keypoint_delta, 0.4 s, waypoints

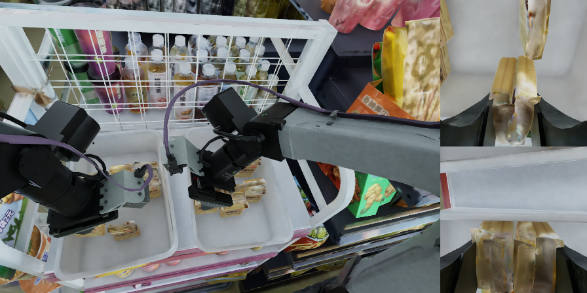R 34 483 229, -55 83 -13, -17 4 98, 61. L -182 480 154, 27 96 5, 25 -2 -97, 28. Camera 566, 12 80 59, 99 -15 0

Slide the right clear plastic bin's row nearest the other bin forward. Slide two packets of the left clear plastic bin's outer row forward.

R511499448499501516505500485 L510500470499498507505499485
